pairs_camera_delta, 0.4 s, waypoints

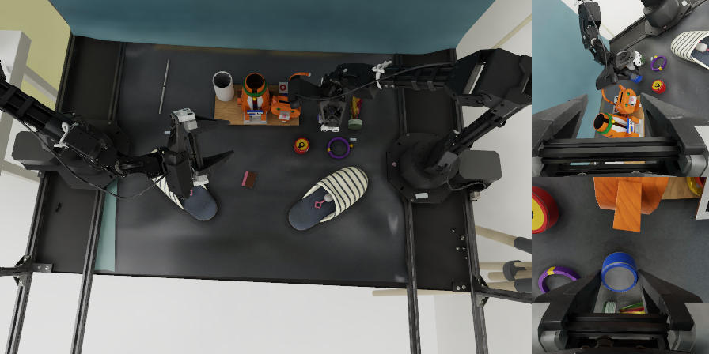R 173 -180 975, -1 25 97, 4 -97 25, 41. L -81 -80 701, 89 -29 36, 9 87 49, 61. Camera 943, 1 -23 -97

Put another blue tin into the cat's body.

R: position x=-27 y=-5 z=-96 rotation rx=-15.5 ry=-22.6 rz=+9.5 grip=-12 | L: position x=+0 y=+0 z=+0 rotation rx=+0.0 ry=+0.0 rz=+0.0 grip=+1
